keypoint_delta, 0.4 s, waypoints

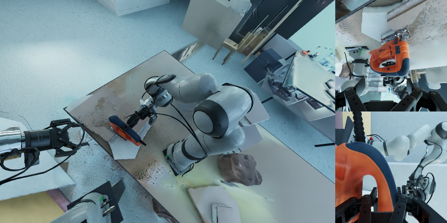R -85 641 182, -60 0 -80, 2 -100 -2, 47. L -235 572 131, 72 59 37, -45 -1 89, 89. Camera 919, 22 87 44, 97 -25 0

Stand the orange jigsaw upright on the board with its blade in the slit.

R500504499501464499499542500 L500500500502500496498500504
